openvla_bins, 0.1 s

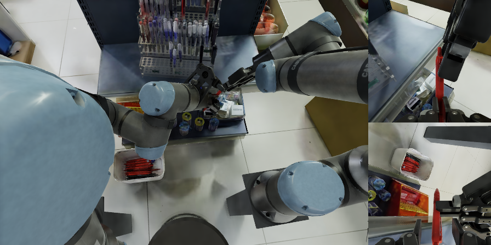R 142 -117 703, -73 42 54, -55 11 -83, 43. L 103 -87 718, 54 -11 83, 63 71 -32, 9. Camera 1250, 0 -42 -91

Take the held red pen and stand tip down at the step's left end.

128 128 128 128 128 128 116 128 128 128 128 128 128 0
